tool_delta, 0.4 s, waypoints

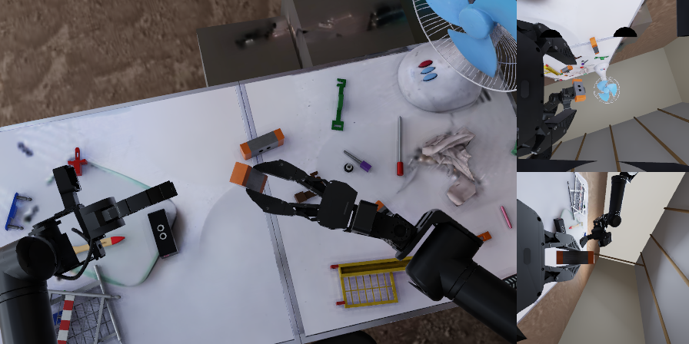R -3 903 305, -94 5 33, 31 -24 92, 36. L -134 904 298, 92 -2 40, 11 -95 -30, 107. Camera 1112, 0 94 34, 100 0 0

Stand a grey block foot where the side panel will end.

R518495536489516505464 L506513508495510484499
